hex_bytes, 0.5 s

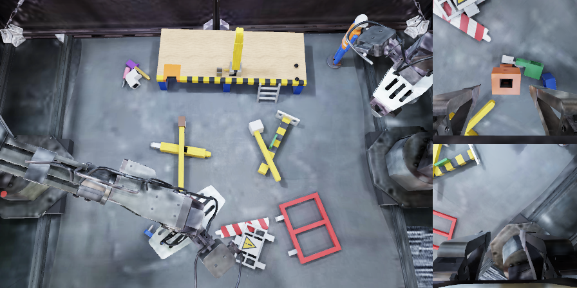R 339 575 273, 0 100 0, 76 0 65, 39. L -53 684 50, 2 100 -1, -73 1 -68, 61. Camera 787, 0 95 31, 100 0 0

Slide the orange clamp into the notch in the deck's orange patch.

8008008008008008005E98067F682C802816814000
